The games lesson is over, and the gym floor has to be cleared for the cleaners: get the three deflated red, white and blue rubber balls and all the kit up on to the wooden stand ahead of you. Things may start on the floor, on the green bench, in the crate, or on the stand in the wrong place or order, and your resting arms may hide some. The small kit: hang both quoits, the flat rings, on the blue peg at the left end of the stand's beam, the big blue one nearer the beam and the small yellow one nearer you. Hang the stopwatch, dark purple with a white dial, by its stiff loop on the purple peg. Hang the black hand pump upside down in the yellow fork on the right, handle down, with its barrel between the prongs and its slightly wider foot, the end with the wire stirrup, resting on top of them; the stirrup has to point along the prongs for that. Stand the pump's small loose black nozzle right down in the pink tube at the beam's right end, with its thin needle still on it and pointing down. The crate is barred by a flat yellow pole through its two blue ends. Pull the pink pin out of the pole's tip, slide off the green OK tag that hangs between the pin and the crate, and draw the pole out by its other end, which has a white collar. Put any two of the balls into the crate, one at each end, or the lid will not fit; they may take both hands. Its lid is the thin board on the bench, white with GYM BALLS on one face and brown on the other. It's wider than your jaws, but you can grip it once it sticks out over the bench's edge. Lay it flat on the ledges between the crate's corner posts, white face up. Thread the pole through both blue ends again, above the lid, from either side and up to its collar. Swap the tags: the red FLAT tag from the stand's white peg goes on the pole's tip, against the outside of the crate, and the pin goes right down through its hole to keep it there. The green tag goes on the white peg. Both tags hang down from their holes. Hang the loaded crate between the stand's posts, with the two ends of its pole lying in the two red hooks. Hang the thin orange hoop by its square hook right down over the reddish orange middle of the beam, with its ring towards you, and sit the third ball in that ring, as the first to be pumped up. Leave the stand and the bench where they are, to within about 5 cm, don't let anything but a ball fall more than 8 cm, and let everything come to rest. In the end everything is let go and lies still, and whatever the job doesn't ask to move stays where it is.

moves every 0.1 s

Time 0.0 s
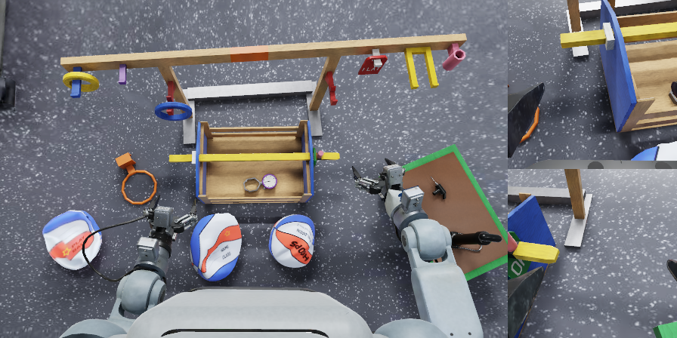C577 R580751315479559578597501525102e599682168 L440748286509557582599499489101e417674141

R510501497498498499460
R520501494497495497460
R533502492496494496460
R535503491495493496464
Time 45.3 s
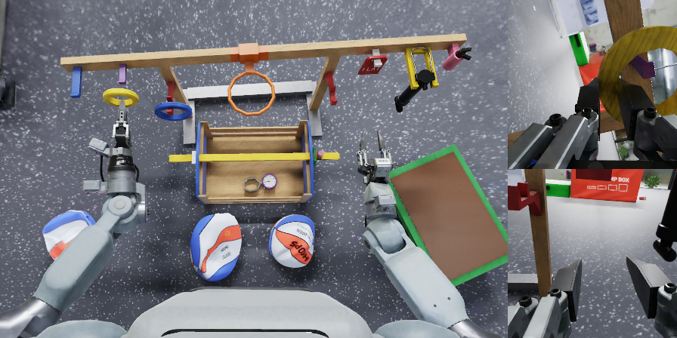C577 R579738332497515599599487505041e611680187 L407717346492498600526403500015e378681195

R482508484491483499500 L504499511
R482509484491483499500 L500501503e510510497
R482510484491484499500 L498501500e510509492
R481511483490484499500 L496502500
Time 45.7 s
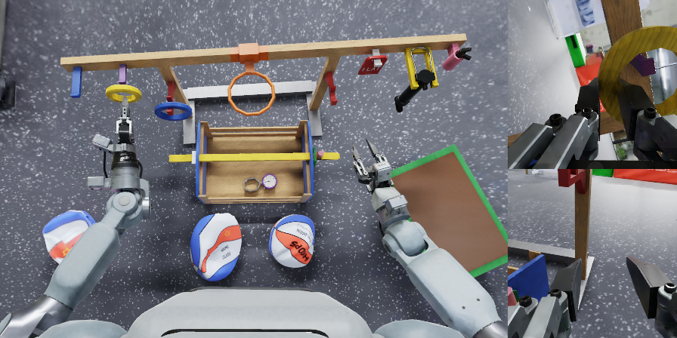C577 R571742326474528593595488530041e620668189 L408717348492496600526403498015e382685195

R481511483490483499500 L497501500
R481510483491483499500 L498501500
R482510484491484499500 Le509507494
R483510485491484499500 Le511509492
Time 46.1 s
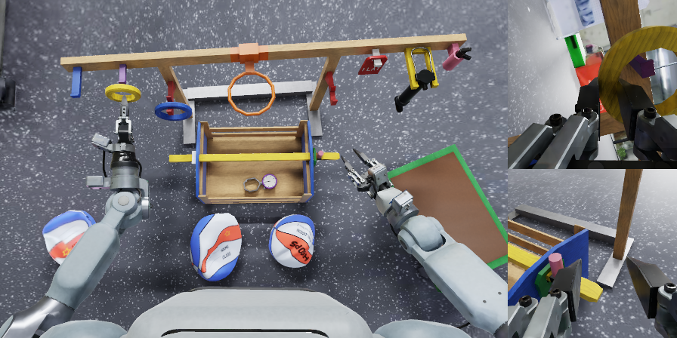C577 R563746318453540579584493554041e626660194 L407717348492496600526404498015e383686194

R484509485491484499500 L498502499
R485510486491484499500
R484511494494488499500
R487511503496493499500
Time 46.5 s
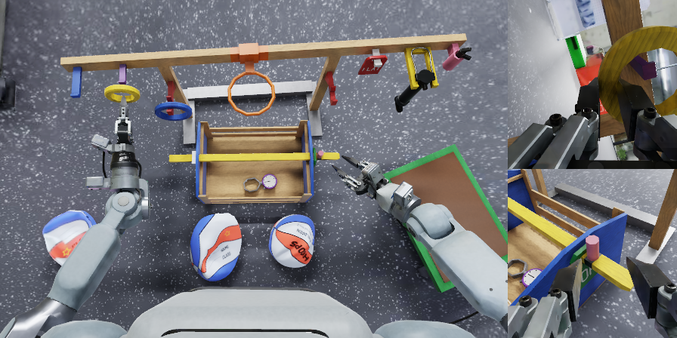C577 R556750314439548563572499570041e627659198 L407717348491496600526404499015e384687193

R486510504497496500500 Le511508493
R491507504498497500500 Le512509493
R493506503
R496505505
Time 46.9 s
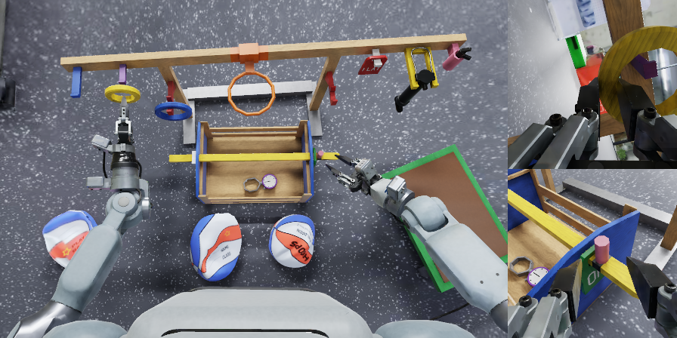C577 R552753316437550560569500572041e625664200 L407717348491496600526403499015e386689192

R495505504
R495505504
R495505504 Le509507495
R495505504 Le509507495
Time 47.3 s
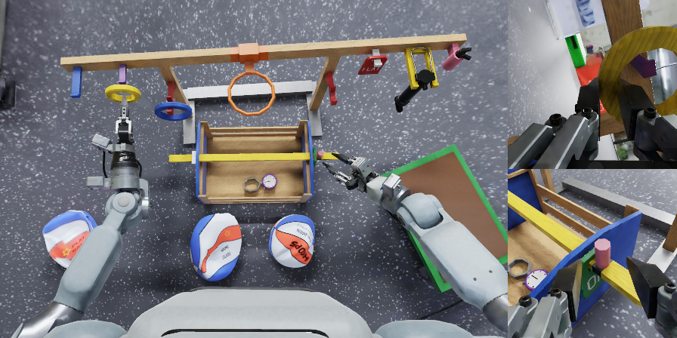C577 R550755318437550560569500572041e623666201 L407717348491496600526404499015e388690191

R496504503
R498502501
hold
hold
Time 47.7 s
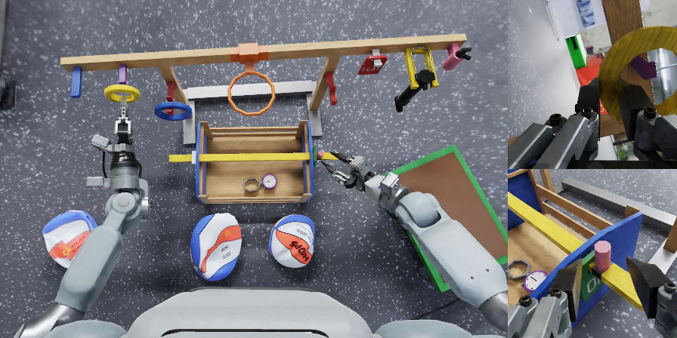C577 R550755318437550560569500572041e623668202 L407717348491496600526404499015e388690191

hold
hold
hold
hold
L501502506500498499490
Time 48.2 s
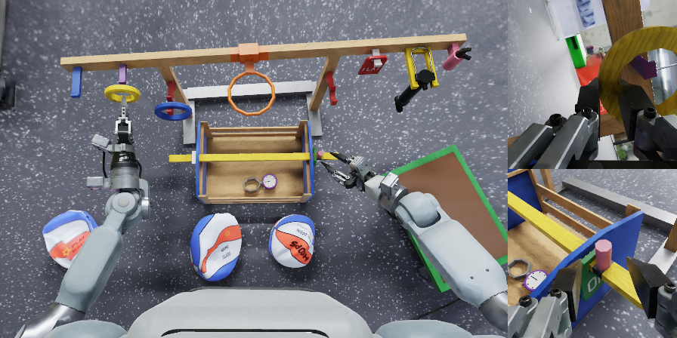C577 R550755318437550560569500572041e623668202 L407717348491496599526403499015e389691191

L501503511501496499490
L501501515501497499490
L499501515
L498499516e510508510
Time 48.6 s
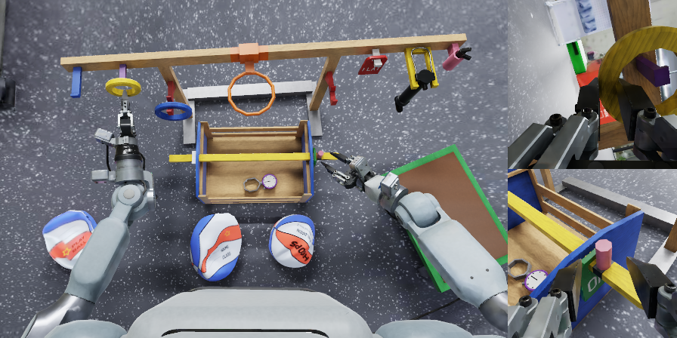C577 R550755318437550560569500572041e623668202 L407718353488496599525403499015e392694195

L500500515e511509509
L498499509
L498499508
L499501509
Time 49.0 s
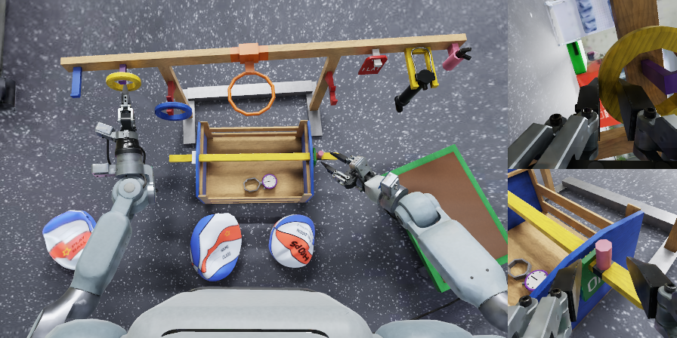C577 R550755318437550560569500572041e623668202 L406718357487496599525403499015e395696198

L500500510
L500500506
L501503503
L501507501
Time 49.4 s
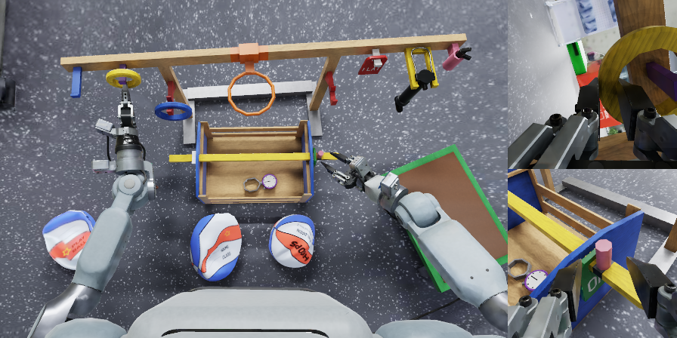C577 R550755318437550560569500572041e623668202 L406719359487496599525403499015e396697200

L501508500
L501507501
L501504501
hold
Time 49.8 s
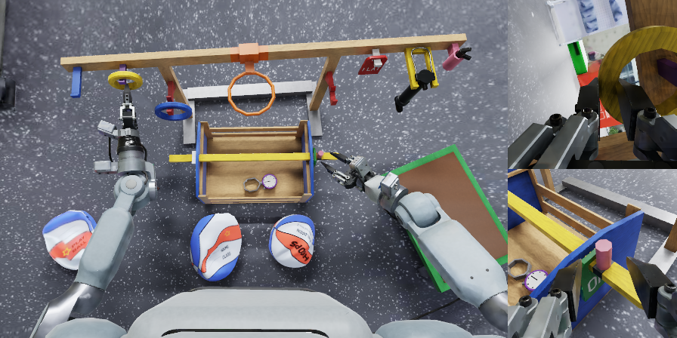C577 R550755318437550560569500572041e623668202 L406721359487496599525403499015e397697200

hold
hold
R496504504 L501499500500500501520
R492507509 L501499500500500500520
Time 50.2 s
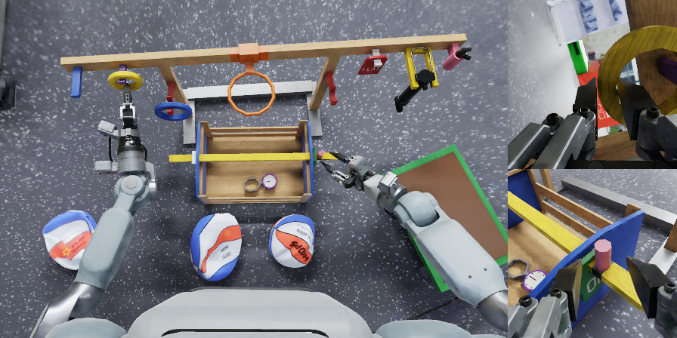C577 R549756319437550560569500572041e622669202 L406721359487496599525403499024e397697200

R489508511 L500499500500500500516
R490508511
R494504506500500500466
R498501502500500500466
